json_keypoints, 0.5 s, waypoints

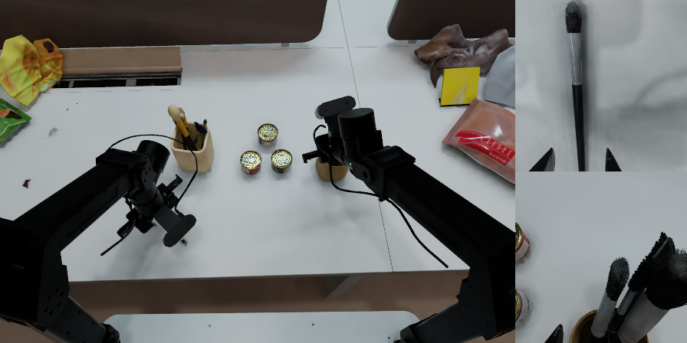R 438 -160 126, 69 17 -70, 27 -96 4, 25. L 286 232 36, -2 0 -100, -74 67 2, 29. Camera -10 7 849, 45 0 -89, -1 -100 0
{"right": {"points": [355.0, -180.8, 210.0, 432.0, -138.7, 125.0, 444.4, -182.2, 126.8]}, "left": {"points": [288.9, 231.7, 156.0, 268.2, 248.5, 36.4, 304.7, 215.3, 35.6]}}

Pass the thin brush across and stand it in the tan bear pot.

{"right": {"points": [354.9, -180.5, 209.8, 431.6, -137.8, 124.8, 444.3, -182.6, 126.5]}, "left": {"points": [289.3, 231.5, 129.6, 271.4, 247.0, 9.7, 305.4, 216.2, 9.5]}}
